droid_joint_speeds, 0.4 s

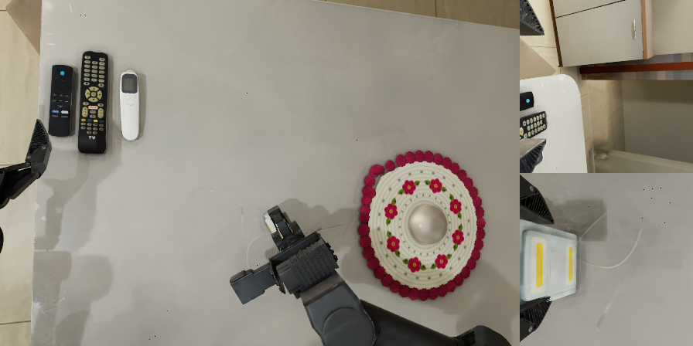R joints -48 -64 79 -126 43 36 84, 370 -274 48, 13 -22 -97, 86 50 0, 81. L joints -2 9 0 -118 8 43 -6, 588 223 176, 95 -14 -29, -15 -99 0, 108. Camera 445 3 853, 6 -27 -96, -2 -96 27

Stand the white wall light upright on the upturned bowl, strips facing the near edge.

[-0.12, -0.39, -0.15, -0.18, -0.25, -0.40, -0.07, 0.35, 0.00, 0.00, 0.00, 0.00, 0.00, 0.00, 0.00, 0.00]
